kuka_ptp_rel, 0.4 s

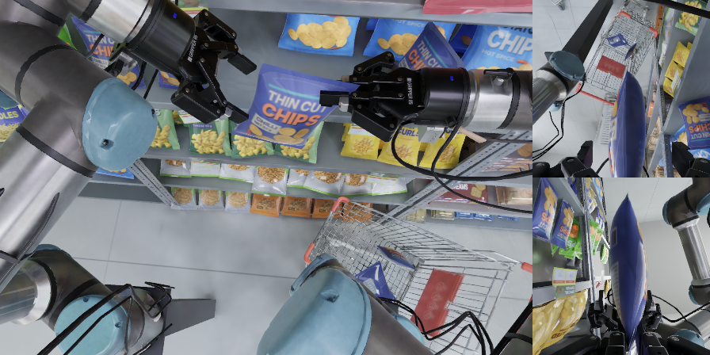R joints 51 -102 96 -2 -37 -167, 343 -110 397, 4 100 -8, -99 5 12, 13. L joints 58 -106 98 -104 -131 50, 348 3 374, -12 -71 -70, 99 -5 -12, 81. Camera 75 -41 840, 31 2 -95, 6 -100 0

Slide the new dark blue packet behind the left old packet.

R: PTP_REL {A1 -0.01, A2 0.04, A3 -0.57, A4 0.51, A5 0.04, A6 0.01}
R: GRIP(0.4)
L: PTP_REL {A1 0.61, A2 0.05, A3 -2.16, A4 2.77, A5 0.30, A6 0.79}
L: GRIP(81.5)
